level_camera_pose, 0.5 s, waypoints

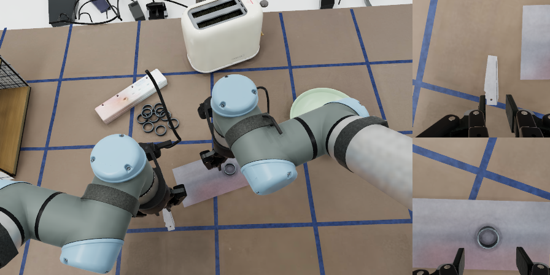R 16 746 282, 0 100 0, 94 0 35, 60. L -146 733 164, 0 100 0, 95 0 31, 26. Camera 813, -5 90 42, 100 6 0
R504687320500600500594500535060 L463683291500600500595500531026

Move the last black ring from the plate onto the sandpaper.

R504668321500600500594500535060
